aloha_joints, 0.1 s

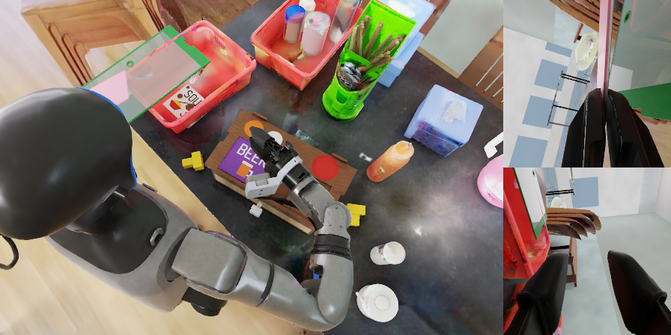R joints -12 -64 11 -7 -31 -52 -8, 245 -82 242, 37 93 2, 10 -6 99, 30. L joints 38 45 -10 -36 17 34 45, 173 296 150, 89 45 -9, 7 -34 -94, 3. Camera -4 -202 809, 31 15 -94, 43 -90 -1
[0.666, 0.787, -0.182, -0.637, 0.298, 0.590, 0.794, 0.03, -0.209, -1.112, 0.194, -0.123, -0.541, -0.902, -0.135, 0.36]

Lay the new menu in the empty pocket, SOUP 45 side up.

[0.731, 0.837, -0.076, -0.641, 0.179, 0.316, 0.757, 0.00, -0.257, -1.064, 0.312, -0.097, -0.357, -0.893, -0.072, 0.37]
